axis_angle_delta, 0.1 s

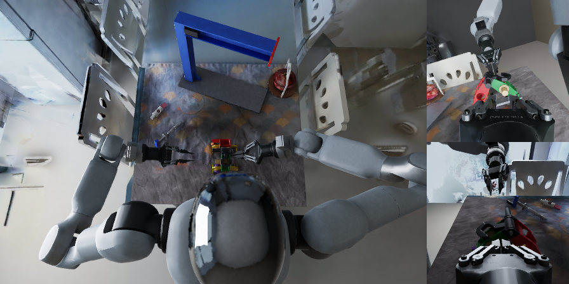R 291 -35 127, -2 87 -50, 100 2 0, 4. L 277 126 156, 0 -96 -27, -96 7 -27, 24. Camera -8 28 1217, 31 1 -95, 2 -100 -1

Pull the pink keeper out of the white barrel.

right position: 0.0 0.0 0.0; rotation: 0.15 0.37 0.92 0.1; gripper: 0.3
left position: 0.4 1.6 2.1; rotation: 0.70 -0.70 -0.14 9.6; gripper: 2.3
